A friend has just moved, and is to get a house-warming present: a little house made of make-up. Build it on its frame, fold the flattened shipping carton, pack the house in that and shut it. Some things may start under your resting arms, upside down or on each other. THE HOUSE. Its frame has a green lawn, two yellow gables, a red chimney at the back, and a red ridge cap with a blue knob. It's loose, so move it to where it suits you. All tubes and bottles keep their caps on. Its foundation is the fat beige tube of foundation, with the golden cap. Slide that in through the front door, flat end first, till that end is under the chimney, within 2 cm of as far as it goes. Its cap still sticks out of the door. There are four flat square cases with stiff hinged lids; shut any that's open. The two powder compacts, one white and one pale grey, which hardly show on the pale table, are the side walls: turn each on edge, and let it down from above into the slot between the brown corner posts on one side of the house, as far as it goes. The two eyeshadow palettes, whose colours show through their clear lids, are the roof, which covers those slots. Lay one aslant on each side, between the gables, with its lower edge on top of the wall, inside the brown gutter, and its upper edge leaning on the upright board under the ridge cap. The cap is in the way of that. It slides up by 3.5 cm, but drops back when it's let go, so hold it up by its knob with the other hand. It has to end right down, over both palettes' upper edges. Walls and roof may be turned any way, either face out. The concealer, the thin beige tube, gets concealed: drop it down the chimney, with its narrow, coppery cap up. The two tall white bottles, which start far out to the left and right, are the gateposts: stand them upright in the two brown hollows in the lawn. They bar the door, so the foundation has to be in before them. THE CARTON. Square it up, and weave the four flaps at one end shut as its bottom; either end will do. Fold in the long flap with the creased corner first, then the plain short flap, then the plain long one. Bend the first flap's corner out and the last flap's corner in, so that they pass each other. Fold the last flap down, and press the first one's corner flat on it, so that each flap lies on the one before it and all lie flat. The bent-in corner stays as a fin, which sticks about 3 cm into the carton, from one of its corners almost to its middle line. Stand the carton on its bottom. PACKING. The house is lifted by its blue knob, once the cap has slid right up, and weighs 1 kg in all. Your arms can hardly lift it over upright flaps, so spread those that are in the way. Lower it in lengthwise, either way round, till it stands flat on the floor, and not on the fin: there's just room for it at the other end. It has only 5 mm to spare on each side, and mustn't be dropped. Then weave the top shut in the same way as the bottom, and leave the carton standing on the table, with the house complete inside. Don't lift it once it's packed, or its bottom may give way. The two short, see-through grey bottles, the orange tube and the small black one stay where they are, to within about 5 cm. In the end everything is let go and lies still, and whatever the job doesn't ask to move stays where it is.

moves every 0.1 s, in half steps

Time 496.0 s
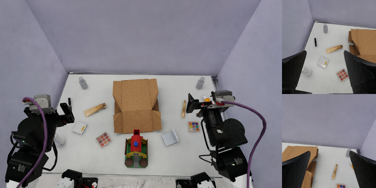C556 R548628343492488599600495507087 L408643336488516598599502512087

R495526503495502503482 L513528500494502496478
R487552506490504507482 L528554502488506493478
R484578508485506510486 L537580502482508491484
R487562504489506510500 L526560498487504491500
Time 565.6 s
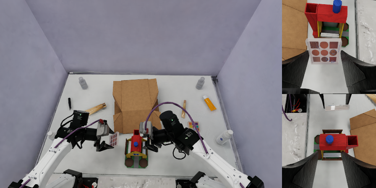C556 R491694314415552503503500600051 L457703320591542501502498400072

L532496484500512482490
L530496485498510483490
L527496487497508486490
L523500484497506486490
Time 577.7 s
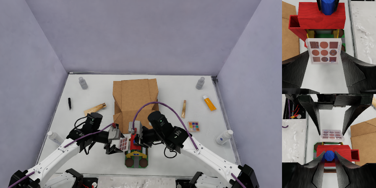C556 R480694314415553503503500600020 L470708316590543491492496400072

R499496498 L519498511504496500490
L520498513504494500490
L521498514506494499490
L520502513504494500490
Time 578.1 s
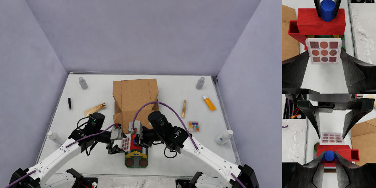C556 R480693314415553503503500600020 L472707316590542491492497400072

L518506513503494501490
L517508512503494501490
L518508509503494501490
L518506509504494500490
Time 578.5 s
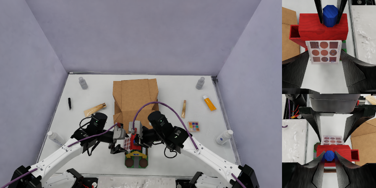C556 R480693314415553502503500600020 L475708317591542492492497400072

L517508507504494498490
L513514509503494492490
L512518512502492486490
L511516513501494484490
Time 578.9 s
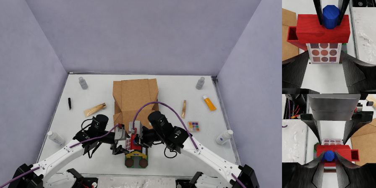C556 R480693314415553502503500600020 L477710317592539493493497400072

L511510513502494481490
L509510509502496481490
L505510506502498481490
L501512506501498484490
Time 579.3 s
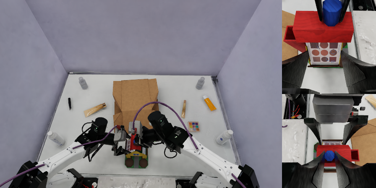C556 R480693314415553502503500600020 L478712316595532493494497400072

L500508509502498486490
L499508507504498489490
L499508507504498494490
L499508507
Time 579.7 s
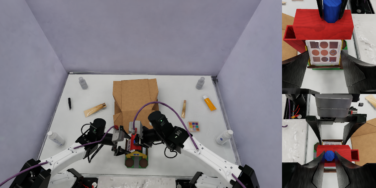C556 R480693314415553502503500600020 L478713316596527492493497400072

L500508509
L499508507
L499508507503494501490
L499508507503494501490
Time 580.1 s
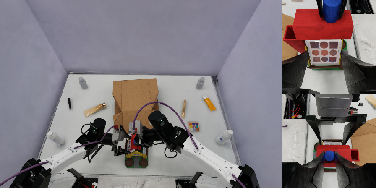C556 R480693314415553502503500600020 L478713316596526492492497400072

L498508510503494501490
L496508511503494501490
L496508511503494501516
L498508510503494501516
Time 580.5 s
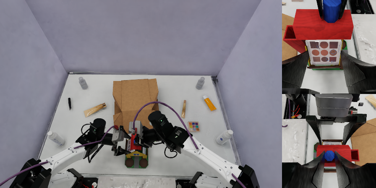C556 R480693314415553502503500600020 L478713316596526491492496400078

L499508507503494501515
L498508514505492502500
L497508517507490501500
L496510520508490503500
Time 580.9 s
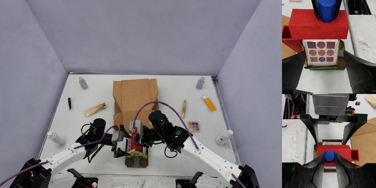C556 R481693315415553503503500600020 L478712315596525490491495401085

L497508517508490503500
L497510517506490504500
L497508517506490504500
L496510520506490504500
L496510520506490504500
L496508520506490504500
L497510517506490504500
L497510517506490504500
L497510517506490504500
L498510519506490504500
L474504520506490504500
L453496519505492502500
L435492517506492504500
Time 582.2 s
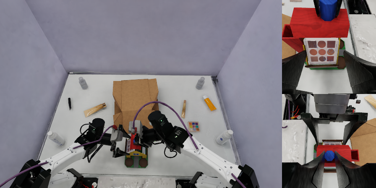C556 R480693315415552503503500600020 L477712316596525490491495401085

L425488515506492504500
R504502500 L445490494
R505516502 L471492483498508501500
R505528502 L490492485497510499500
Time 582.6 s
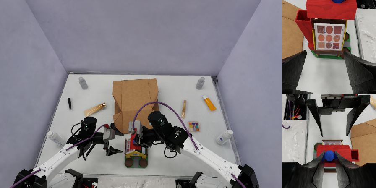C556 R480693314415552502503500600020 L468712319596528498498498400086

R505536502 L498488487499508498500
R505536502 L499486494501506497500
R505536502 L498486496
R505536502 L499484498
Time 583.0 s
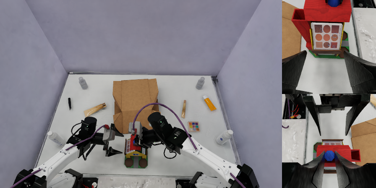C556 R480695314415552503503500600020 L467713318596528496496497400086

R505538502 L499484498
R505540502 L499484498
R505540502 L500484500
R505540502 L500484500
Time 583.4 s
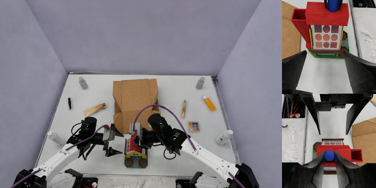C556 R480698314415552503503500600020 L467713318596528496496497400086

R505534502 L500484500
R505528502 L500484500
R505524502 L500484500
R505524502 L500486500
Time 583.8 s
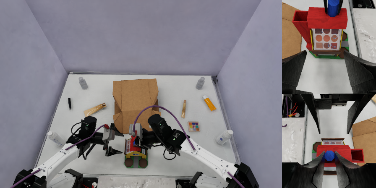C556 R480700314414552503503500600020 L467712318596527495495498400086

R505520502 L499490498
R505514502 L498496496
R504510500
R504508500
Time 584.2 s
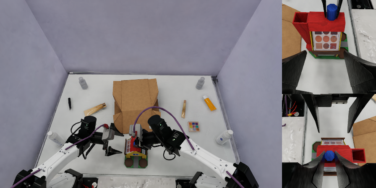C556 R480701314414552503503500600020 L467711318596527494495497400086

R505508502
R504506500
R504506500
R504506500
R504506500
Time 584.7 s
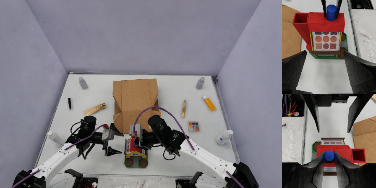C556 R480701314414552503503500600020 L467711318596527494494498400086

R505506502
R504506500
R504506500
R504506500
R504506500
R504506500
R504506500
R504506500
R504504500
R504504500
R504504498
R504504498
R504504498499500498531
R504504498499500498531
R504504498499500498529
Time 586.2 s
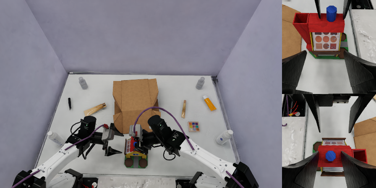C556 R480702314414551502502501600047 L467711318596527494494498400086

R504504503
R504504504
R504504504
R504504504
R504504504
R504504504
R504504504
R504504504
R504504503
R504504503
R504504503
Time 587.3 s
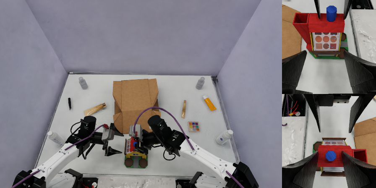C556 R480702314414551501502501600050 L467711318596527494494498400086

R504502503
hold
R524482504501504497500 L508490498500500504485
R544460507501506497500 L514480497500500509485
